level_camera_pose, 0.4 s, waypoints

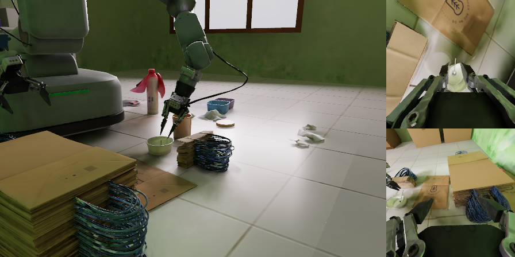R -443 186 786, 65 59 -48, -61 3 -79, 101. L -98 320 975, -40 90 -19, -91 -36 19, 27. Camera 413, 0 29 96, 100 0 0
R389546446565559452439503421101 L476580494460590481409464519027

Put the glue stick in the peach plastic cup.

L472586492460590481409463517000
